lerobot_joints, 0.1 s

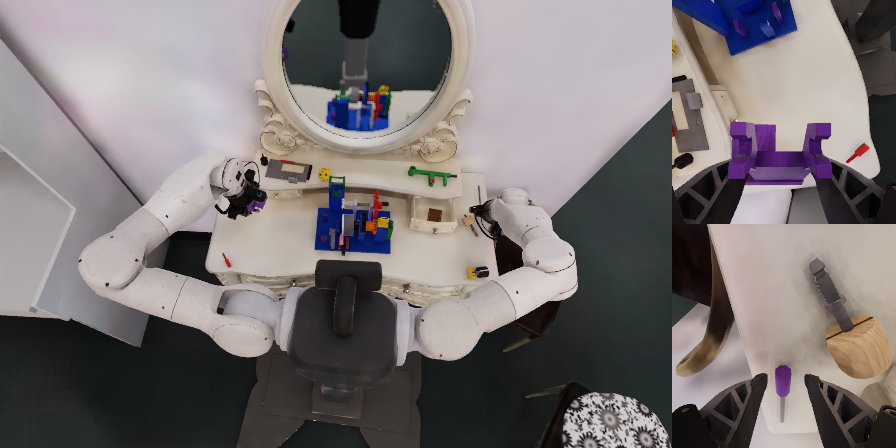R joints 12 -28 -50 -69 -67 -29 -1, 517 -478 36, 44 -1 -90, 5 100 1, 35. L joints -69 -23 67 -113 -24 13 -67, 387 290 230, 19 -10 -98, -94 28 -21, 45. Camera -199 12 1242, 47 2 -88, 6 -100 1
{"right_j1.pos": 12.2, "right_j2.pos": -28.0, "right_j3.pos": -50.4, "right_j4.pos": -68.5, "right_j5.pos": -67.4, "right_j6.pos": -29.2, "right_j7.pos": -1.4, "right_grip.pos": 42, "left_j1.pos": -69.1, "left_j2.pos": -23.4, "left_j3.pos": 67.3, "left_j4.pos": -113.4, "left_j5.pos": -23.6, "left_j6.pos": 13.3, "left_j7.pos": -67.3, "left_grip.pos": 55}

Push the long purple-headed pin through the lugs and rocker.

{"right_j1.pos": 10.9, "right_j2.pos": -29.0, "right_j3.pos": -50.2, "right_j4.pos": -67.0, "right_j5.pos": -66.8, "right_j6.pos": -28.6, "right_j7.pos": -2.0, "right_grip.pos": 42, "left_j1.pos": -69.1, "left_j2.pos": -23.4, "left_j3.pos": 67.3, "left_j4.pos": -113.4, "left_j5.pos": -23.6, "left_j6.pos": 13.3, "left_j7.pos": -67.3, "left_grip.pos": 0}
